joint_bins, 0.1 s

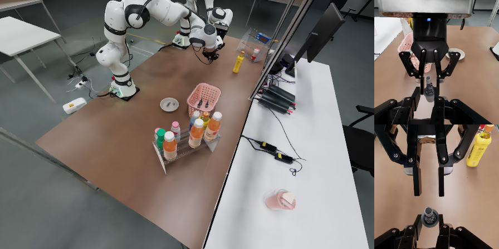R joints 8 26 31 -103 27 143 -78, 530 -24 249, -4 57 -82, 100 7 0, 32. L joints -24 17 -14 -111 -75 142 109, 529 20 298, 6 -83 -56, -100 -8 1, 28. Camera 844 -1156 876, -22 55 -81, 88 46 7

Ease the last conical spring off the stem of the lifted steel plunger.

128 128 128 128 128 128 128 1 128 129 128 129 128 128 128 82
